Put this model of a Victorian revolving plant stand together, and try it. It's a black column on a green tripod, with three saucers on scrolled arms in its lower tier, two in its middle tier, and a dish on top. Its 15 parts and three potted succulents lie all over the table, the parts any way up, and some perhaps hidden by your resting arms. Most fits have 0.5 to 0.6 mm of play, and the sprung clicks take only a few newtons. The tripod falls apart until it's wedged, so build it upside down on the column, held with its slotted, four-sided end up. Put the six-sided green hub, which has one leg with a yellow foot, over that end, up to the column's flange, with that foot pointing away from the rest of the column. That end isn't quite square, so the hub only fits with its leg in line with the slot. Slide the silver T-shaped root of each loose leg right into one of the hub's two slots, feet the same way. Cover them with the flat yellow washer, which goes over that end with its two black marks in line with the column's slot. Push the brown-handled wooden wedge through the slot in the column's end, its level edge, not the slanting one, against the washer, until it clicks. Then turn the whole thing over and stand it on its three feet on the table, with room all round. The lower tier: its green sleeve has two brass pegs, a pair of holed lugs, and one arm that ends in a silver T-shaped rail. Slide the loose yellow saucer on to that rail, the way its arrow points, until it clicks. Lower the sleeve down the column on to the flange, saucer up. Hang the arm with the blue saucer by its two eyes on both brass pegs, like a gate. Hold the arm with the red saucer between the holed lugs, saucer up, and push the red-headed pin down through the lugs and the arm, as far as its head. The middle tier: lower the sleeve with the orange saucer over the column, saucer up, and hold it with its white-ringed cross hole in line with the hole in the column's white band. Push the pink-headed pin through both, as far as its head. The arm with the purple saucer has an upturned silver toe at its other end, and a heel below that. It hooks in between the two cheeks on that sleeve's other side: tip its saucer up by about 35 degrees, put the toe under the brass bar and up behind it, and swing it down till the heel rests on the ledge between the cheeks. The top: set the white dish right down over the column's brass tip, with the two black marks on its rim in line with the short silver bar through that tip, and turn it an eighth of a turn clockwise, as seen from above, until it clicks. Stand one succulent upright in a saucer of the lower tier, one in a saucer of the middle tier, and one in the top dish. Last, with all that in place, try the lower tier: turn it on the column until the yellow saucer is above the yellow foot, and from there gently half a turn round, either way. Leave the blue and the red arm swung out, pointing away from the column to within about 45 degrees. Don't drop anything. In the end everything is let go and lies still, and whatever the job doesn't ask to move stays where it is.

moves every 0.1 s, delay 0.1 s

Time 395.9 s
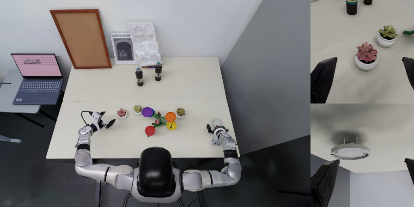C563 R599745333505574567401496512081e589694258 L436725340557535575581493442081e426687266

R513498501502499496500
R512498501502499496500
R512498501502499497500e501492502
R511497502503498497500e501491503
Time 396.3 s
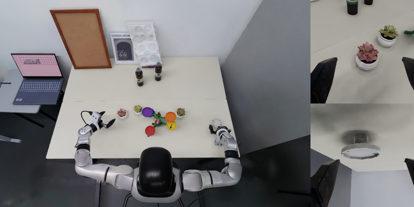C563 R603745333506572569400499510081e589694258 L436725340556535575581494442081e426687266

R508500499
R504501499
R503498501
R503498501
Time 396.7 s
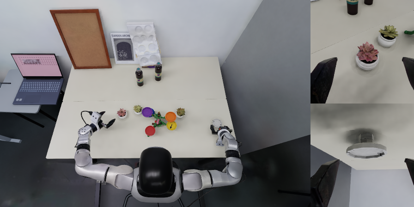C563 R604745332506571570400500509081e589692259 L436725340556535575581494442081e426687266

R503498500
R502497501
R502497501
R502498501
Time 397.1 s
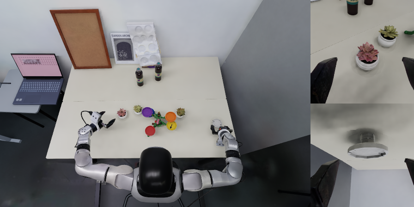C563 R605745332507571570400501509081e589692259 L436725340556535575581494442081e426687266

R501498501
R501499501
hold
hold
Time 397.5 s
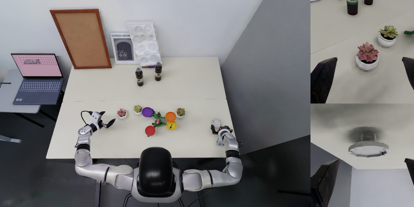C563 R605745333507571570400501509081e589693260 L436725340556535575581494442081e426687266

R501503505
R502507509
R504511510
R504515509498500498500
R503514507
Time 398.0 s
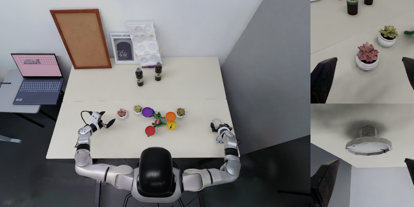C563 R606746338507569572400500509081e588695263 L436725340556535575581494442081e426687266

R504513504e496501512
R503511504e497498511
R501510504
R502512502
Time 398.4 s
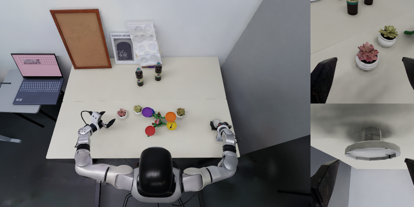C563 R607749340508570571400503509081e587696267 L436725340556535575581494442081e426687266

R500511503
R499508503
R500505500
R499503499499500500460
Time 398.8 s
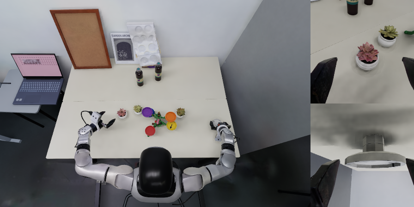C563 R607751341508570571400502510081e586698269 L436725340556535575581494442081e426687266

R498502500500500500460
R498502500500500500460
R498502499500500500460
R499502499499500500460
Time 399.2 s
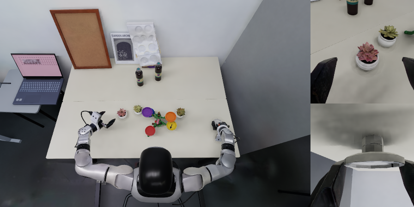C563 R607751341509570571401503510061e586698269 L436725340556535575581494442081e426687266

R499502499499499500460
R499503499
R498502499
R498499500
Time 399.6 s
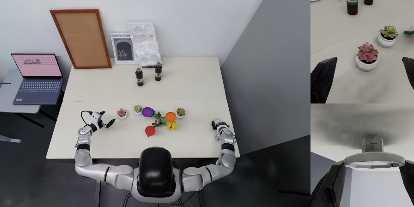C563 R607751341509570571400502510061e586697269 L436725340556535575581494442081e426687266

R498496500
R500488496e505484496
R501480493e507478492
R498474492
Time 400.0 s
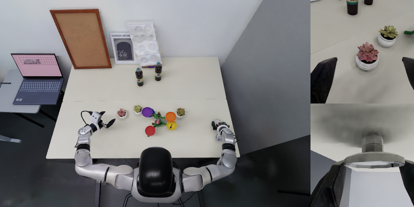C563 R608748339509571570401504509061e587694268 L436725340556535575581494442081e426687266

R497471492
R498479495
R497490499
R500495502
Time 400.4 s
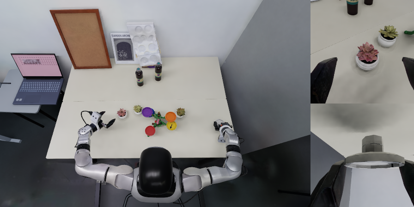C563 R606742337508571570400503508061e588688264 L436725340556535575581494442081e426687266

R502495502
R503495502
R503495502
R502496502
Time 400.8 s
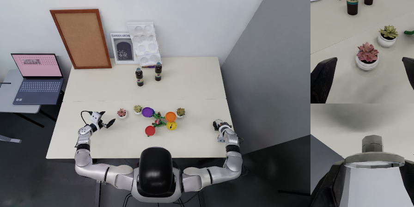C563 R606742337507571570400502508061e589688264 L436725340556535575581494442081e426687266

R502497501
R502498501
R502499500
R501499500
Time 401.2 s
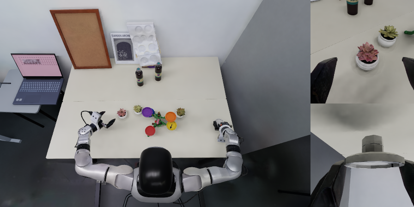C563 R606741337508571570400502509061e589688264 L436725340556535575581494442081e426687266

hold
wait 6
R490508503498502499490
R480515505496503498490
R468516501493504497490
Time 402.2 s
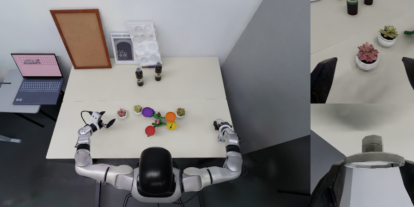C563 R605743338511571569401505512061e588688265 L436725340556535575581494442081e426687266

R461513495491504496490
R458511491489503496490
R458507485489503496490
R460505479488503497490
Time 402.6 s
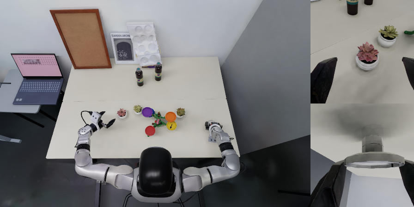C563 R594746337518577561402511516061e588689266 L436725340556535575581494442081e426687266

R461502475487503497490
R472501482491501498490
R472501479489500499490
R473502473487501498490
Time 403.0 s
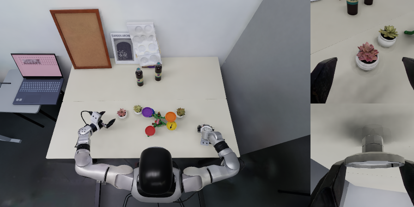C563 R583747329524584548403518518061e588689267 L436725340556535575581494442081e426687266

R471502468485501498490
R472503465483501499490
R474503466482500500490
R477503470484500500490
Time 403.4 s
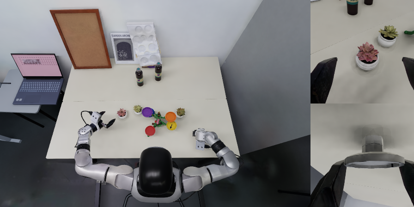C563 R575746320528590534404523518061e587689268 L436725340556535575581494442081e426687266

R485503480489499500490
R488503484491499500490
R489502485492499500490
R487501484492498501490
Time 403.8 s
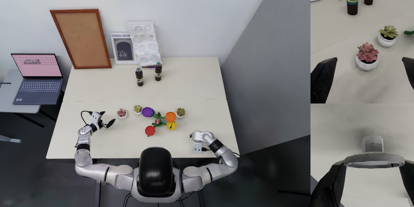C563 R571747313529594521405526516061e587690270 L436725340556535575581494442081e426687266

R488501486493499501490
R489501489494499501490
R490501490495499501490
R491501491495499500490
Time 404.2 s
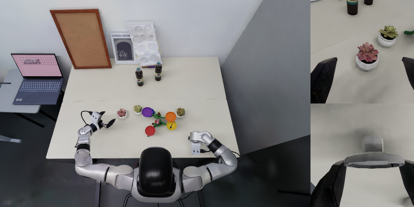C563 R568747310529595515405527515061e586690271 L436725340556535575581494442081e426687266

R491501491495499500490
R491501491495498501490e498494505
R493502494497498501490e499493504
R495503494497499501490
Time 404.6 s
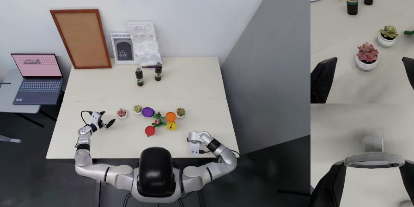C563 R567746308529595511405528514061e586689272 L436725340556535575581494442081e426687266

R496505495
R496502497
R496501499
R496501499
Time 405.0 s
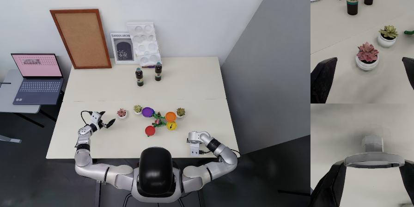C563 R567746307529595509405528514061e586688272 L436725340556535575581494442081e426687266

R496501499
R498501499
hold
hold
